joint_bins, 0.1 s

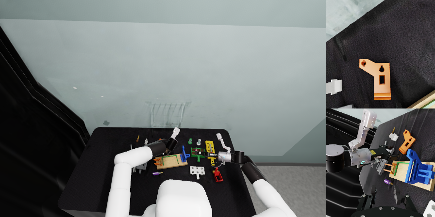R joints 49 59 -61 -77 100 47 39, 488 -167 205, 26 92 -30, 36 -38 -85, 33. L joints -84 9 109 -59 -128 47 54, 577 76 72, 40 20 -89, -36 -86 -36, 54. Camera -79 65 1197, 70 2 -71, 5 -100 3

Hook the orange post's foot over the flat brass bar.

128 128 128 128 128 128 128 127 128 128 128 128 128 128 128 203
